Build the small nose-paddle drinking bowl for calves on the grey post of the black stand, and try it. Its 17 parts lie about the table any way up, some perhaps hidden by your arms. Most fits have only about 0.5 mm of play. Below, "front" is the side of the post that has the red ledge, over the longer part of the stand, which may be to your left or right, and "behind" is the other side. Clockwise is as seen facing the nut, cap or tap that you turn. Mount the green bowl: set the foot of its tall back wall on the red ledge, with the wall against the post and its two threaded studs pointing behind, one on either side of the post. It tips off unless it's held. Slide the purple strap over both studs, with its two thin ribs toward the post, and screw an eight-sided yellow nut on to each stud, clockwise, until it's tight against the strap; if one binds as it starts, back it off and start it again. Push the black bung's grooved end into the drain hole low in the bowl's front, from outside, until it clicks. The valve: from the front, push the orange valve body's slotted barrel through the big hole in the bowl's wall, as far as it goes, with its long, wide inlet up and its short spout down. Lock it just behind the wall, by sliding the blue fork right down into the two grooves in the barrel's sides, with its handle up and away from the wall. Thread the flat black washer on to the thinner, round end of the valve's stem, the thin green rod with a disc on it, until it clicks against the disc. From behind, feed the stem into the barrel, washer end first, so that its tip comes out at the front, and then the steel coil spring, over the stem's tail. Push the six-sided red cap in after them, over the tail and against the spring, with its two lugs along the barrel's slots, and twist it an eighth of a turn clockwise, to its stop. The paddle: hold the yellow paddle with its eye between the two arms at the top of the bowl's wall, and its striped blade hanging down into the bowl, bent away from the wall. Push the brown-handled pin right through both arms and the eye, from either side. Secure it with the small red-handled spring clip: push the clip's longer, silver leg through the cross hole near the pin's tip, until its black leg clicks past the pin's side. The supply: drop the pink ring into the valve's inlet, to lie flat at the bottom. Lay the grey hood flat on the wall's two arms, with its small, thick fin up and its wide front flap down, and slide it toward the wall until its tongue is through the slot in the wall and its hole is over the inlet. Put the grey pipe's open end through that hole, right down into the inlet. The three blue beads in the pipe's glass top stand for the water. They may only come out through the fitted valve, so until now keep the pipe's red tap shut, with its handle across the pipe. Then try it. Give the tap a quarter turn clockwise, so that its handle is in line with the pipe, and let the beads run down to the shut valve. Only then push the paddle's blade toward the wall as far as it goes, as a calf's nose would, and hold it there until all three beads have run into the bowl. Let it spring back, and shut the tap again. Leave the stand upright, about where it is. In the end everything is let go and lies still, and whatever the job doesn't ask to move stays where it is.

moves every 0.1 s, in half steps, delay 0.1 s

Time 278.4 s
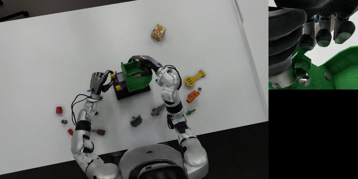C576 R504662314418553479525501403049e550675268 L482685316576538552486431571021e455674241

L512490500501520506490
L512488500499520506490
L514486501501520504490
L516486501501522504490
L516484499501524506490
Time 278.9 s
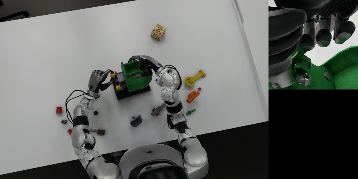C576 R504662314418553479525500403049e550675268 L482685316580543543498431573021e457671246

R498502498 L521480496499524508490
R497502495 L519480493501520506490
R497500495 L521480496504514503490e518484522
R497502495 L519482495504512499490e517488519
R497502495 L521482496505512497490e514490515
